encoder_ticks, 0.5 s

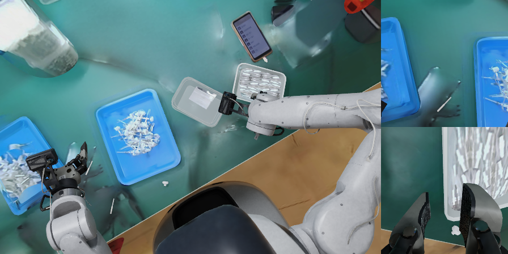R joints 3 -27 -37 -113 -29 20 58, 328 -331 67, 19 -19 -96, 69 -67 27, 29. L joints 89 -83 -94 -127 78 -6 -63, 462 252 263, 83 -10 -55, -13 -99 -1, 121. Camera 260 -40 1360, 8 -5 -100, -48 -88 0
2081,1742,1631,765,1721,2281,2703,29,3057,1099,979,599,2933,1981,1331,121

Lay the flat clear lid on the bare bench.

2097,1715,1661,773,1772,2275,2730,34,3057,1099,979,599,2933,1981,1331,121
